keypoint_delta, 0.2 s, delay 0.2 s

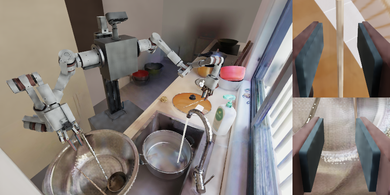R -305 528 399, 32 91 -25, -62 0 -78, 25. L 465 644 940, -8 99 8, 47 10 -88, 27. Camera 713, 0 56 83, 100 0 0

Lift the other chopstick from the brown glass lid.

R500500500503500503497500496 L498514501498499504502500496
